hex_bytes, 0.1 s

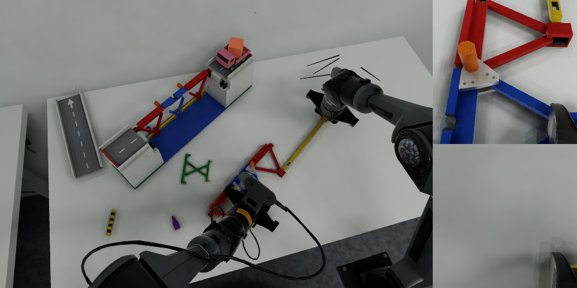R 320 720 433, 22 94 26, 76 0 -65, 17. L 116 719 200, 51 62 59, 76 0 -65, 20. Camera 740, 0 90 43, 100 0 0

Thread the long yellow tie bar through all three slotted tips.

7D88067E57EA7ED7F2F7D800800800800800800EB5
